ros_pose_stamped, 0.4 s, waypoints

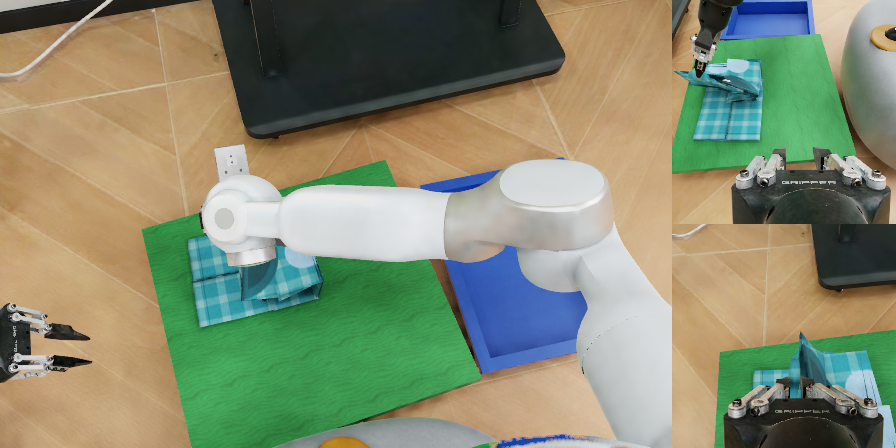R 617 82 246, 50 9 -86, 0 -99 -10, 12. L 413 296 332, 0 -64 -77, -100 0 0, 31. Camera 65 40 1208, 46 -11 -88, -24 -97 0
right_pose: {position: {x: 0.6165, y: 0.0819, z: 0.2457}, orientation: {x: -0.964, y: 0.015, z: -0.261, w: 0.050}}
right_gripper: {position: 0.0119}
left_pose: {position: {x: 0.4135, y: 0.2964, z: 0.3324}, orientation: {x: 0.663, y: -0.666, z: 0.242, w: 0.241}}
left_gripper: {position: 0.0314}

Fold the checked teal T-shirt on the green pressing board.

right_pose: {position: {x: 0.6151, y: 0.1079, z: 0.1981}, orientation: {x: -0.960, y: 0.013, z: -0.263, w: 0.099}}
right_gripper: {position: 0.0069}
left_pose: {position: {x: 0.4136, y: 0.2962, z: 0.3324}, orientation: {x: 0.663, y: -0.666, z: 0.242, w: 0.241}}
left_gripper: {position: 0.0316}
